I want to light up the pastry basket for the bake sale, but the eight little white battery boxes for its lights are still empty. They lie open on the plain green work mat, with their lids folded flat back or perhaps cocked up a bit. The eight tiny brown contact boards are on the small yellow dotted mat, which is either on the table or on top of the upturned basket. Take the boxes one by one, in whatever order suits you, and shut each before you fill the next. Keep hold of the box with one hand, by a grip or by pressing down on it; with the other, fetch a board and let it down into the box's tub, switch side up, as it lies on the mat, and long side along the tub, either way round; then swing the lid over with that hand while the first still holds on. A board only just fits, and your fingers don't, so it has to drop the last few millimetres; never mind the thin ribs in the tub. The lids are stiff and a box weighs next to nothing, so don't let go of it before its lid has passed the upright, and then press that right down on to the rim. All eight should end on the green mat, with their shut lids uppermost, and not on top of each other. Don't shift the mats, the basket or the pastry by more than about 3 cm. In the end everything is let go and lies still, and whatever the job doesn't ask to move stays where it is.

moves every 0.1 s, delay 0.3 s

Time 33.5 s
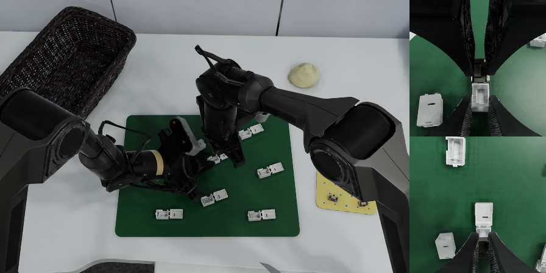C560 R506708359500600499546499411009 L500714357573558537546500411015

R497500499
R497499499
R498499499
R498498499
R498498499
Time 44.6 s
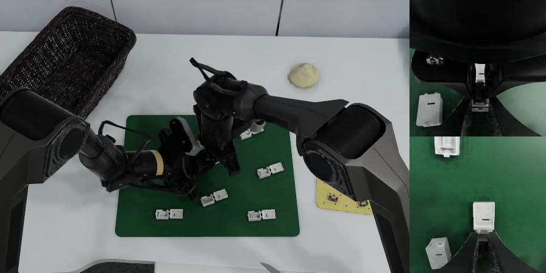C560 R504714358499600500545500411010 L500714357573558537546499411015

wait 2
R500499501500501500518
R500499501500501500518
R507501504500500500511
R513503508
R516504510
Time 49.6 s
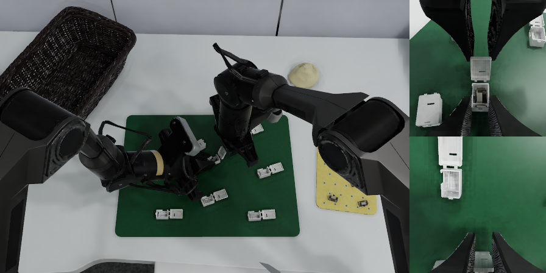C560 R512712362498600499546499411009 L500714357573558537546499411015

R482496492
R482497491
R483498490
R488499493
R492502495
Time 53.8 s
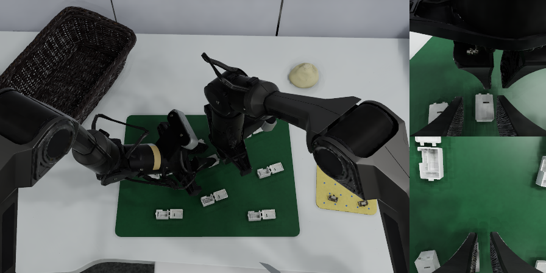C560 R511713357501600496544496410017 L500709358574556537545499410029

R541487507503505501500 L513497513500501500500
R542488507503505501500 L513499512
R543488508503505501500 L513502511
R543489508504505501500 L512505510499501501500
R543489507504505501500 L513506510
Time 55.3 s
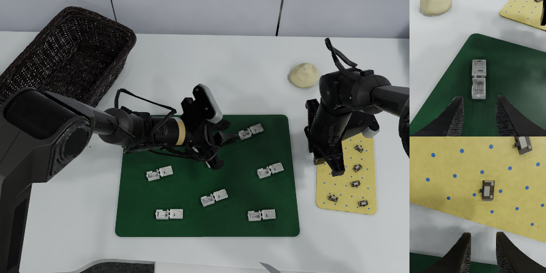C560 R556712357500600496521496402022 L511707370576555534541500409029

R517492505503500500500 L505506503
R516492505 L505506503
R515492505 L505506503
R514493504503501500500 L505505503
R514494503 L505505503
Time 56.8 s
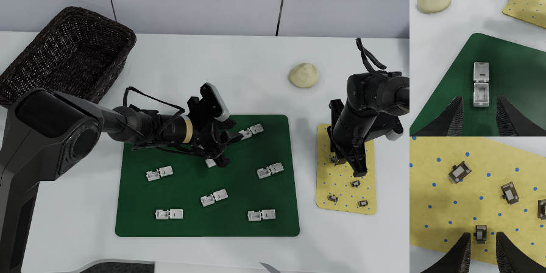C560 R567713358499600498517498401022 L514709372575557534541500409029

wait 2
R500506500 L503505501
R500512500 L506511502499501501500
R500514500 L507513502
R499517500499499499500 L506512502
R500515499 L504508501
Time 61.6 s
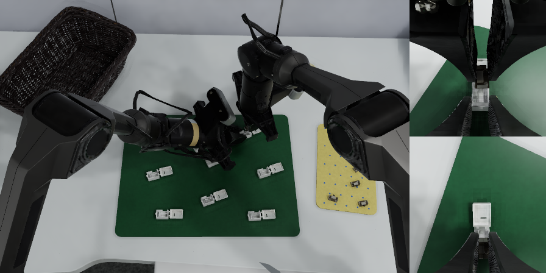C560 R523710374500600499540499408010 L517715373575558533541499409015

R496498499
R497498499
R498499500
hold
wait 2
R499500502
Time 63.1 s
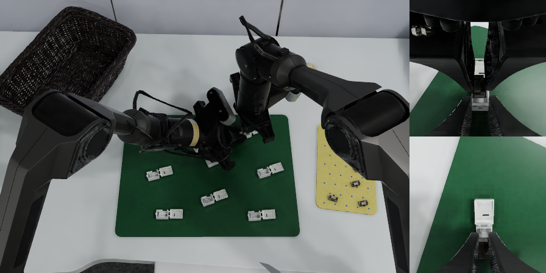C560 R521711374499600499540499408010 L517715373575558533541499409015

R501506499
R501506499
R501506499
R501505499
R500505499
R500504499
R500504499
R501504500
R501504499
R500504499
R500504500
R500504500
R500504499
R500503500
R500503500
R500503500
R500503500
R500503500
R500503499
R500503499
R500503499
R500503500
R500503500
R504500500
R506498501
R506499501
R505500500
R503500500
R502500500
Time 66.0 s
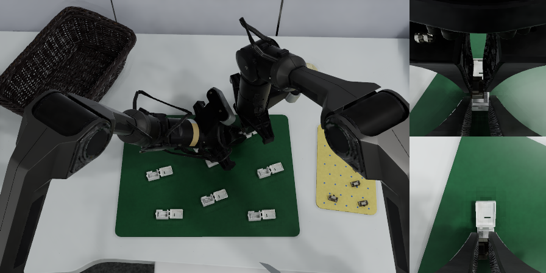C560 R521712374498600499540500408010 L517715373575558533541499409015

R500499499
R498499499
R497500498
R495501498
R495500498
R495500498
R495500498
R495500498
R495500498
R496500498
R496500498
R495500498
R496500498
R496500498
R496500498
R496500498
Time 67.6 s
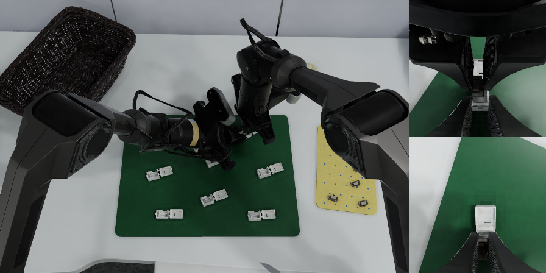C560 R522713375499600499539500408010 L517715373575558533541499409015

R496500498
R499499499500498500500
R502498500500497500500
R504498500500497500500
R504499500
R504499500
R503499499
R503499499
R502499499
R502499499
R500499498
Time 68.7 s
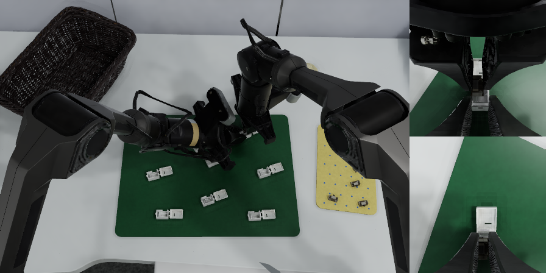C560 R522713375499600500541500409010 L517715373575558533541499409015

R498499497
R497499497
R495500496
R495500496
R496500496
R496500497
R496500496
R495500496
R496500497
R496500497
R496500497
R497500497
R497500497
R497500497
R497500497
R497500497
R497500497
R497500497
R497500498
R497500498
R497500497
R497500498
R500500499
R503500500
R504500500
R504500500
R504500500
R504500500
R504500500
R504500500
R504499500
R504499500
R504499500
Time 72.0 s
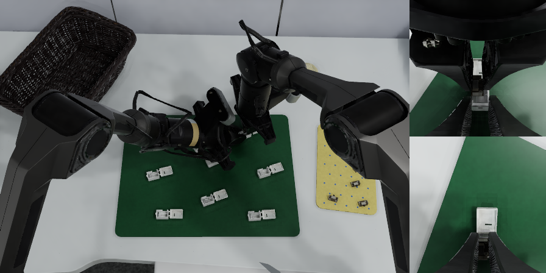C560 R522714375499600500542500409010 L517715373575558533541499409015

R504499500
R503499500
R503499500
R503499501
R502499501
R502499501
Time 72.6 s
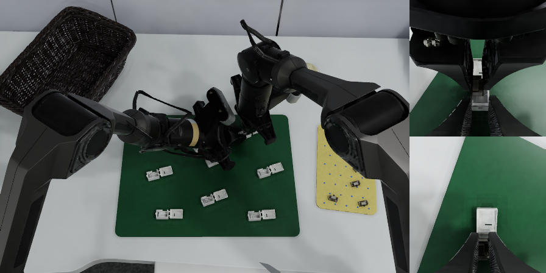C560 R522714375498600500541500409009 L517715373575558533541499409015

R502499501
R502499501
R502499501
R502500501
R502500501
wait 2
R500497504
R500497504
R498497503
R497497502
R496497501
R495496501
R495496501
R495497501
R496497502
R497497502
R497497503
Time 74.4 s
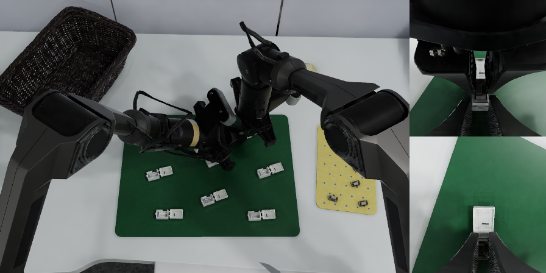C560 R522714374499600499542499409010 L517715372575558533541499409015

R497497503
R498497502
R499498501
R499498501
R500498501
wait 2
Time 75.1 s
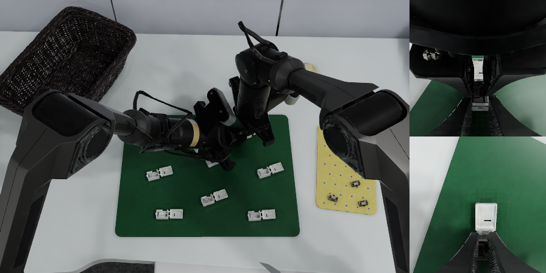C560 R521714374499600499542500409010 L517715372575558533541499409015

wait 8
R500499499
R501499499
hold
hold
R501502498
R501502498
R501502499
hold
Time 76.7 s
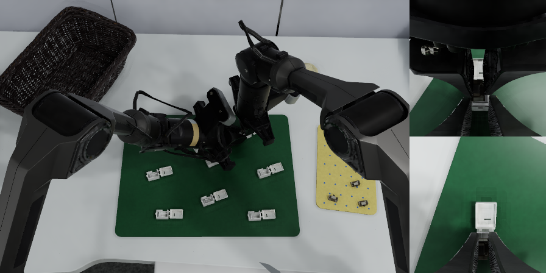C560 R521713374498600499541500409010 L517715372575558533541499409015

hold
hold
hold
R499502501
R499502501
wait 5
R500501501500500500518
R500502500500500500518
R507504503499500499510
R514505506
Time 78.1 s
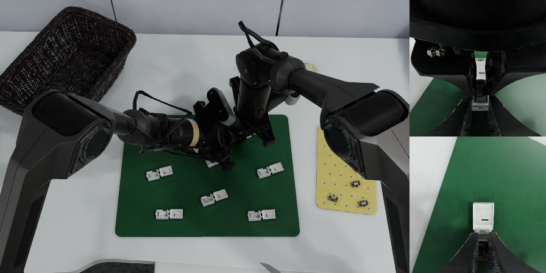C560 R521714374499600499541500409010 L517715372575558533541499409015

R517505508
R519505509
R515504507500500500500
R512503505
R508502502
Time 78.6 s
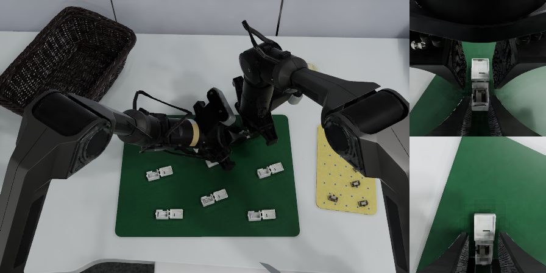C560 R524715375499600498541499409026 L517715372575558533541499409015

R506502499
R504502498499500499489
R504502498499499499489
R504496498500500499494
R503491499 L502500499
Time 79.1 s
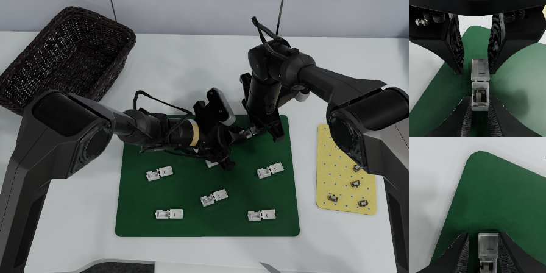C560 R527715377499600499540500408024 L517715373575558533541499409015

R502487499 L502500499
R500482499
R498479498
R495478497
R491481496
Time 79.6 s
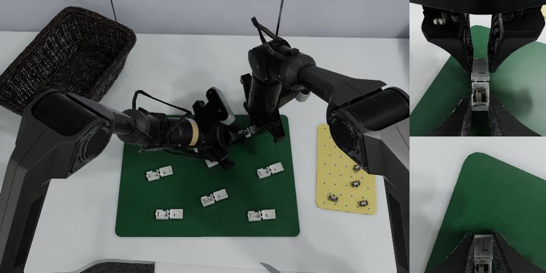C560 R527715377499600499540499408017 L516715373575558533541499409015

R489484495
R492487496
R497490497
R504495501500500500511
R508499503500500500511
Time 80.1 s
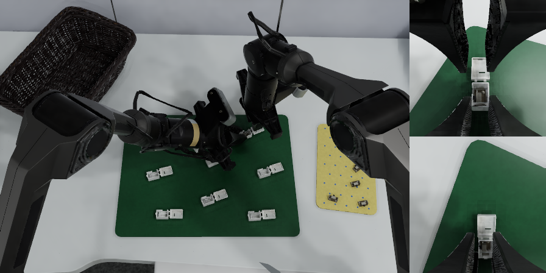C560 R524710376499600499541499409017 L517714372575558533541499409015

R510502504500500500506
R511503504
R511505503
R508504501
R507505501
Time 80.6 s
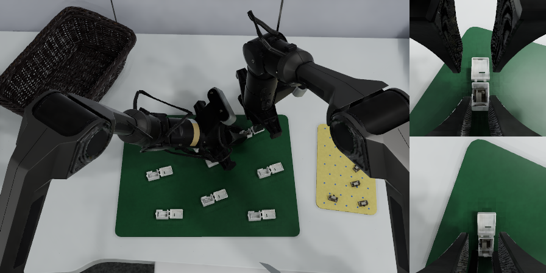C560 R525710376499600499540499408026 L517714373575558533541499409015

R507506501
R509507501
R507506500
R505504499
R504503498
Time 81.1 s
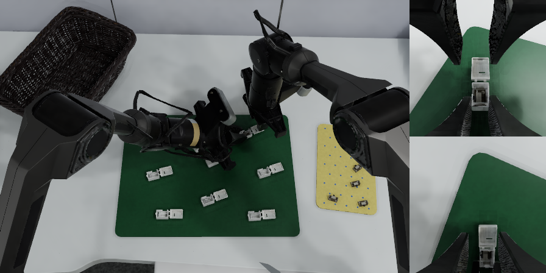C560 R527711377499600500540500408026 L517714373575558533541499409015

R503502498
R503502498
R502501498
R502501499
hold
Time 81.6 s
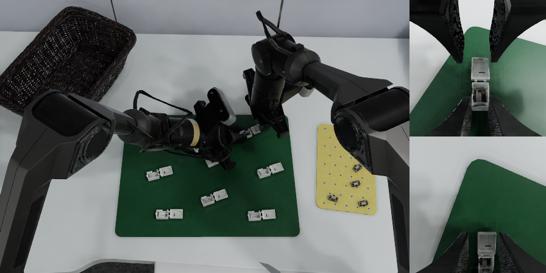C560 R528712378499600499540500409026 L517714373575558533541499409015

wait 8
R499503499
R498507499
R497509498
R497509498
R497507499
R497505499
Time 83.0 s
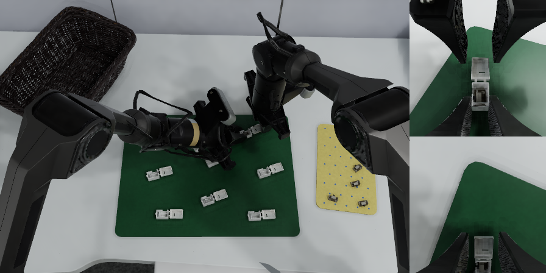C560 R529713377500600499541499409026 L517714373575558533541499409015

R497503499
R497501499
R498501499500500500488
R497500499500500500488
R498496499500500500493
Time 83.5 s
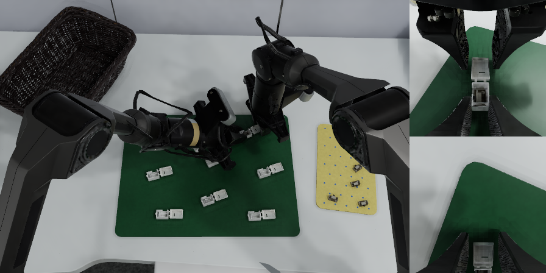C560 R529716377500600499541499409026 L517714373575558533541499409015

R498491499
R497486499
R496482499
R494479498
R491476497
R488478496
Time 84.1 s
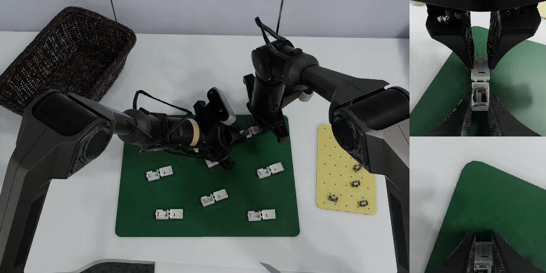C560 R529716377500600498541499409015 L517714373575558533541499409015

R485480495
R488485496
R491488497
R498494500501500501512
R503498503501500500512
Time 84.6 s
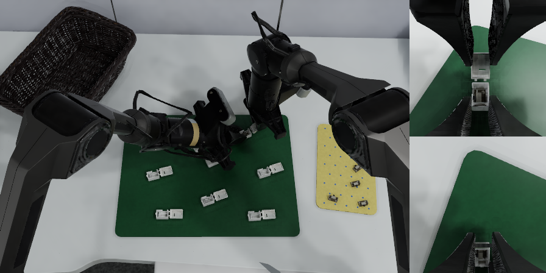C560 R527711376500600498540498409015 L517715373575558533541499409015

R506500504501500500507
R508502505
R509503505
R508502505
R508503504
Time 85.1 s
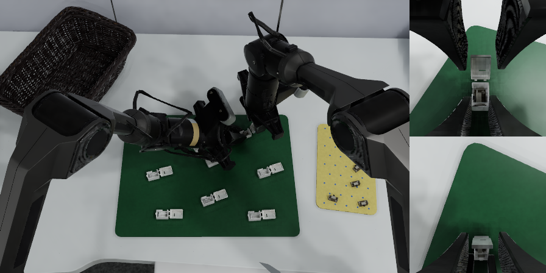C560 R526710375500600498541498409026 L517715373575558533541499409015

R508505504
R509506504
R507504503
R505502502
R504501502
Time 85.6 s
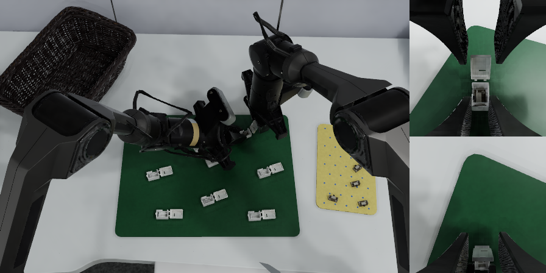C560 R528712376500600499540499409027 L517715373575558533541499409015

R504500502
R503500502
R503500501
R502500501
hold
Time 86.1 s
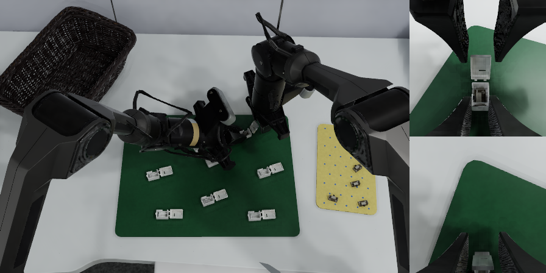C560 R529713377500600499541499409027 L517715373575558533541499409015

hold
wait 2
R500500500500500500479
R500500500500500500479
R494500498500501500492
R488500496
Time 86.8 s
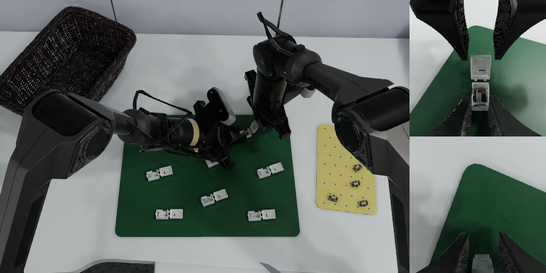C560 R529713377500600499541499409021 L517715373575558533541499409015

R485498494
R481495493
R479495494
R479496494
R485497495
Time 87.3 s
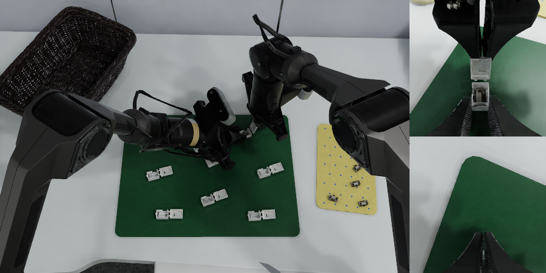C560 R527713376500600499541499409002 L517715373575558533541499409015

R490501496
R492505496
R494504497
R494503498
R495503497
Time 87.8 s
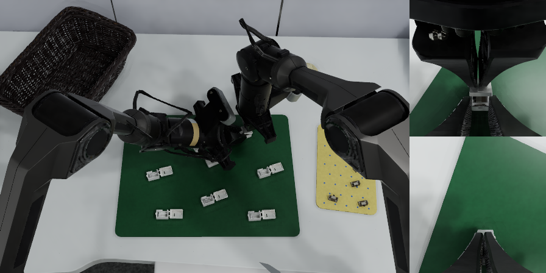C560 R522713375500600500541500409002 L517715373575558533541499409015

R495503497
R495503497
R495503497
R495505497 L500500500500500500515
R495506497 L500500500500500500515
R496508497 L498498499500500500509
R498507498 L495497498
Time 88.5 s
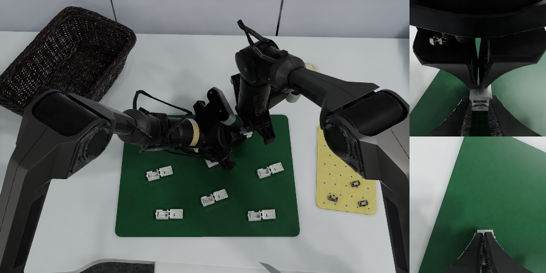C560 R522713375501600500540500408002 L517715373575558533541499409018

R498507499 L493496497
R498507498 L491495497
R498506499 L492495498
R498506499 L494497499
R498506498 L495498499
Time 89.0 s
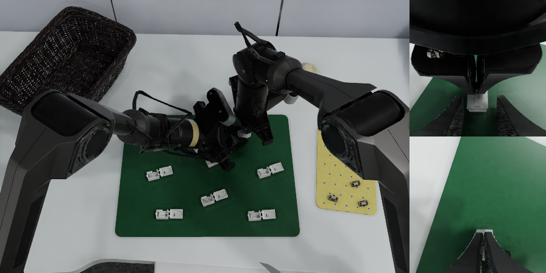C560 R521714374501600500540499408002 L517714372575558533540499409029

R499506498 L495499499
R499506499 L495499499
R499506499 L495499500
R499506499 L496499500
R499506499 L498499500
R499506499
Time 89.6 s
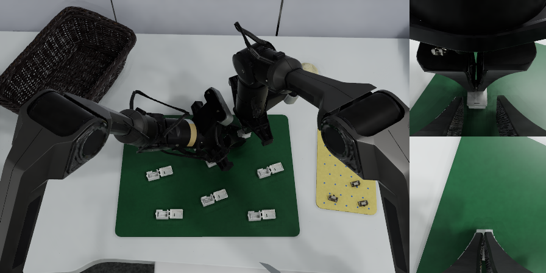C560 R521714374501600500540500408002 L515713372575558533541499409029

R499506498
R499506499
R499506499
R499506498
R499499498 L499498499
R499493498 L498495498501500499500
R502488499 L498492495
R504484500 L499490493
R517484496 L501489491
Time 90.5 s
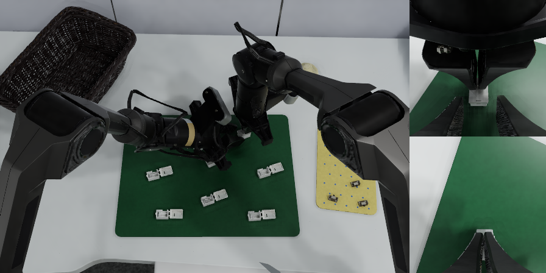C560 R521714374501600500540500408002 L515713372575558533541499409029

R528484491498501500500 L504490488501499499500
R537484487499502500521 L506492486
R541484488500503501521 L506495485500500499500
R541485487501503501510 L506496485
R541486487502503501500 L507497485499501499500
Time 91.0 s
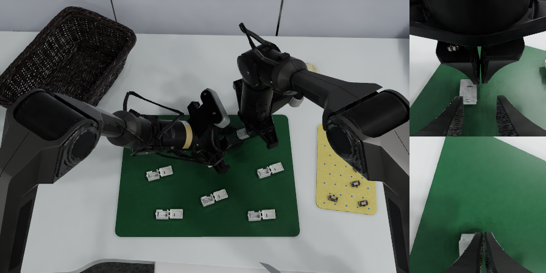C560 R524713372501600497540497409002 L514709368575557533540500408029

R540487486503502501500 L508497484
R540487485503502502500 L508497484
R540488485503502502500 L509498484500501499500
R540489486503503502500 L509498485
R540490486504503501500 L509499485499501499500
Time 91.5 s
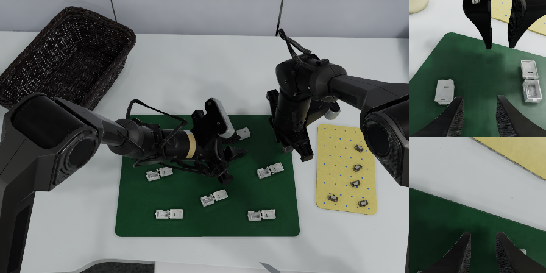C560 R541712363502600495536494407022 L516708361576557532538501408029

R540490485504503501500 L509500485
R540491485504503501500 L509501485499501499500
R539492486504502501500 L509502485
R527492492504501501500 L507500490
R524492493504501501500 L506501493499500500500
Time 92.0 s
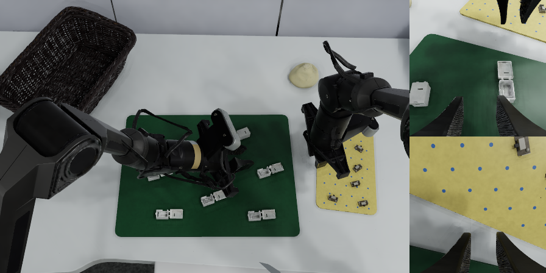C560 R557712354501600495532495405022 L519708355576557530536500407029

R522492494504501501500 L506501494
R522493493504501501500 L505502494
R519493494504501500500 L504502495
R516493496503501500500 L503503497
R514494497 L503504498
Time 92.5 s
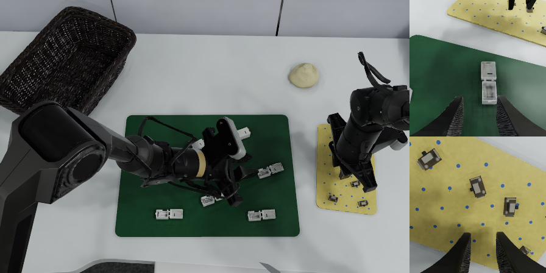C560 R567712349500600497530497405022 L521708351577557528534500406029

R513494498 L503504498
R511494498 L502505498499500500500
R511494499 L502505498
R511494499502501500500 L502506498
R510493499 L503506498
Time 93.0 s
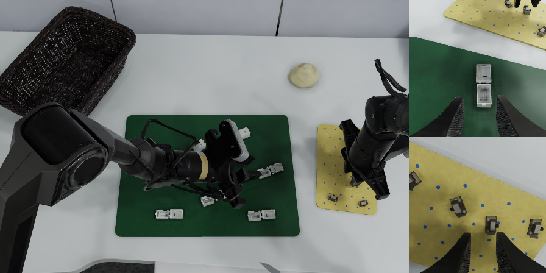C560 R573713346500600497529497404022 L522708350577557528534500406029

R507493500 L503506498
R505492501 L502506498
R504492502 L502506499
R504492502 L502506499
R504492502 L502504499
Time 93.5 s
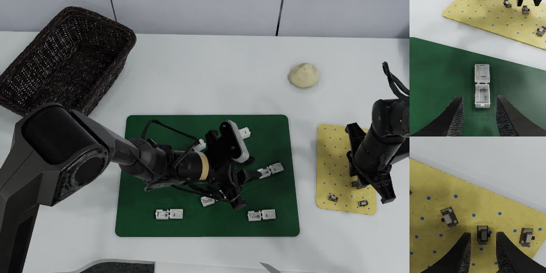C560 R575714344500600497528497404022 L523708349577557528534500406029

R504491502 L502501500
R503493501 L502499501
R501496500 L501499501
hold
hold
